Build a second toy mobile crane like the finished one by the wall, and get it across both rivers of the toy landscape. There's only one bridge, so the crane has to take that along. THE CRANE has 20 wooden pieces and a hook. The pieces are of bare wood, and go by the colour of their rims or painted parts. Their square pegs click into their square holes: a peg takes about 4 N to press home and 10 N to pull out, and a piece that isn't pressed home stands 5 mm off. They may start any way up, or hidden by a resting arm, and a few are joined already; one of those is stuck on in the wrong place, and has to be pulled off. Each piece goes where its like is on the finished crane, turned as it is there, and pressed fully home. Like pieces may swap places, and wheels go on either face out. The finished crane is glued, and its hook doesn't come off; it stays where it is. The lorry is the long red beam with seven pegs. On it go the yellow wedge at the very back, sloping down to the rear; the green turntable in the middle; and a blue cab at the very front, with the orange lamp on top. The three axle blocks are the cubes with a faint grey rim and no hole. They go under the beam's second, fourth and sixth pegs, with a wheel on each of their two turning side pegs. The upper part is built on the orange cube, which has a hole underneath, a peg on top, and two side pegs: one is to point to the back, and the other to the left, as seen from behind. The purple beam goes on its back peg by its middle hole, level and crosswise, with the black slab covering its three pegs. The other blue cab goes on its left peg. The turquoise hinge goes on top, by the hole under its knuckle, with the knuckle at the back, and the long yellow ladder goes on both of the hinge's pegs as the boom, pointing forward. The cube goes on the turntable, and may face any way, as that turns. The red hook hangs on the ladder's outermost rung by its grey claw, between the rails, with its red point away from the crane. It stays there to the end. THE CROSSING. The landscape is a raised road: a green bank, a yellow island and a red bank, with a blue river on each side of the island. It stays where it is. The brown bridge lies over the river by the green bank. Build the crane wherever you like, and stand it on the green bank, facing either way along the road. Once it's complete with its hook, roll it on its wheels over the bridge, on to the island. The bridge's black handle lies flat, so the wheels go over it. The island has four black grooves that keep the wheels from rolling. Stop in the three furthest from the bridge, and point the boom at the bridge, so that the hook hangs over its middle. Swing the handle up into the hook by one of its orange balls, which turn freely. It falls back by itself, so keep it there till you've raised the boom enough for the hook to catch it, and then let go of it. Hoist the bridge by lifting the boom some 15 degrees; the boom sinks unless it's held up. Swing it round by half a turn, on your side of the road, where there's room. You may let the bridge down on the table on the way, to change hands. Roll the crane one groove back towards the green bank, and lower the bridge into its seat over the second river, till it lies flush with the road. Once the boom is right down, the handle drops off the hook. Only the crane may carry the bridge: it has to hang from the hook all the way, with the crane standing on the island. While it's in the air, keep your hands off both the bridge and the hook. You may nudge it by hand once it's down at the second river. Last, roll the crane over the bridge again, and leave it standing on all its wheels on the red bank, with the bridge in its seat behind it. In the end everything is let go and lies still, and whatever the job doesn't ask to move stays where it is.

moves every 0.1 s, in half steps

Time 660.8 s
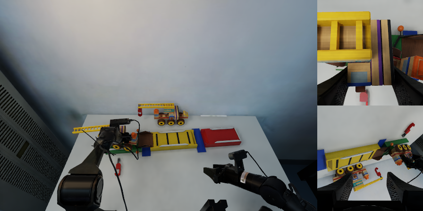C547 R548671313440560554420455461054 L443692361493589545599502511063

L499474521513500499490
L499474521513500499490
L499474521513498499490
L499474521513498499490
L499474521513498499490
L499474521513498499490
L499474521513498499490
L500474523513500499490
L500474523513500499490
L499474521513500499490
L499474521513498499490
L499474521513498499490
L499474521513498499490
L500474523513500499490
L500474523513500499490
L499474521513498499490
L499474521513498499490
L499474521513498499490
L499474521513498499490
L500474523513500499490
L500474523513500499490
L499474521513498499490
L499474521513498499490
L499472521513498499490
L499470521513500499490
L500464523513498499490
L500458523513498499490
L500452523514494497490
L501448527516490499490
L501448533518484499490
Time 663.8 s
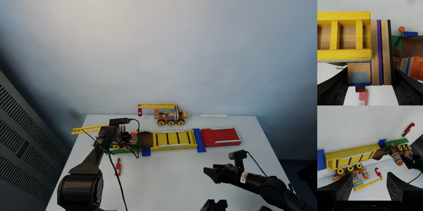C547 R548671313440560554420455461054 L442691361492589544599502514063

L502450535520480500490
L503454537520478500490
L504460538520476500490
L504462535520478500490
L503464534518480499490
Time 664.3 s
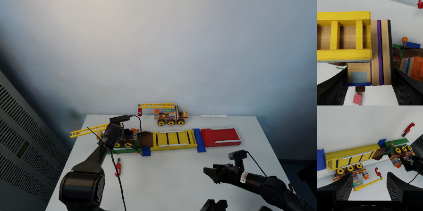C547 R548671313440560554420455461054 L443690364484587546595502530063

L503462531518486499490
L504462530516490499490
L504462527516496499490
L504462524514498500490
L503462523514500500490
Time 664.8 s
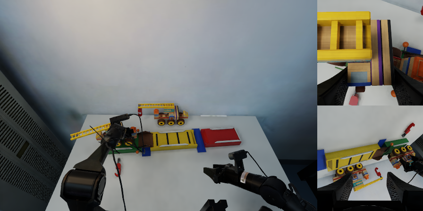C547 R548671313440560554420455461054 L443690365481586547593502536063

L504462521513500499490
L503464520513502499490
L503464520513502499490
L503464523513502499490
L504464521513502499490
L504464521513502499490
L504464521513502499490
L504464521513500499490
L504464521513500499490
L501468518511500500490
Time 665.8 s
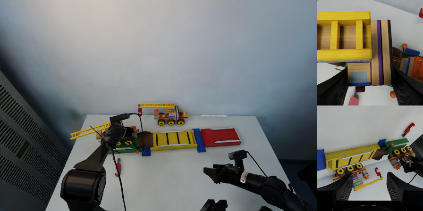C547 R548671313440560554420455461054 L443689366481586548593501536063

L501470516510502499490
L503472514510502499490
L503472514510502499490
L504472516510502499490
L503472514510500499490
L503472514510500499490
L503472514510500499490
L503472514510502499490
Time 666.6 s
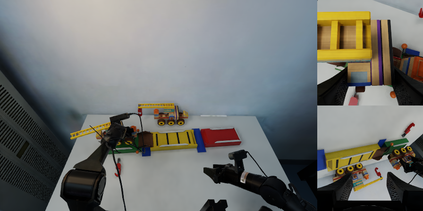C547 R548671313440560554420455461054 L443689366481586548593502535063

L503472514510502499490
L501474513510500499490
L503476511508500500490
L503476511508500500490
L501480510507502499490
L503484508506502497490
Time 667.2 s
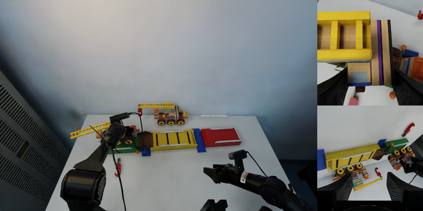C547 R548671313440560554420455461054 L443688367481585548593501536063

L504488507506502497490
L506494506506502497490
L504494504506502497490
L504496504506502497490
L503496506506502497490
